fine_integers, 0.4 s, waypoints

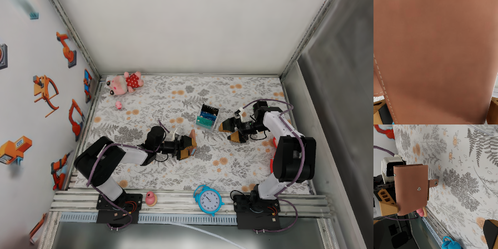R 283 -173 137, -1 85 -53, -3 -53 -85, 92. L 217 -20 107, 2 -97 -23, 13 -23 96, 78. Camera -118 -12 946, 48 2 -87, 2 -100 -1
28298,-17300,13681,-21270,258,350,9243,21749,-1961,10712,18014,1338,-725,7770

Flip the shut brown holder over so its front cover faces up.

28391,-15135,14134,-20449,76,97,9300,21677,-1161,13828,16378,166,-95,7304
